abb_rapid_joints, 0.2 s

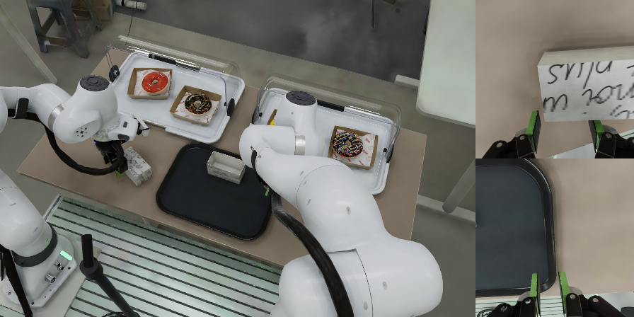R joints 15 -17 14 -143 14 119 24, 329 -188 95, -19 5 -98, -3 -100 -5, 25. L joints -23 -30 3 -165 3 129 5, 278 305 32, -11 5 -99, -45 -89 1, 64. Camera -245 -293 1142, 52 19 -84, 35 -94 0
T_ROB_R: MoveAbsJ [14.7,-16.7,14.0,-143.5,13.9,118.8,24.0], vmax, fine, tool0;
T_ROB_R: g_MoveTo 25.5;
T_ROB_L: MoveAbsJ [-23.3,-30.4,2.8,-165.5,2.7,129.2,5.3], vmax, fine, tool0;
T_ROB_L: g_MoveTo 63.9;

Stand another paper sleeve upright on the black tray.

T_ROB_R: MoveAbsJ [11.1,-20.5,10.1,-147.5,10.4,120.2,19.4], vmax, fine, tool0;
T_ROB_R: g_MoveTo 24.9;
T_ROB_L: MoveAbsJ [-23.3,-29.4,2.8,-165.0,2.8,129.7,5.4], vmax, fine, tool0;
T_ROB_L: g_MoveTo 64.0;
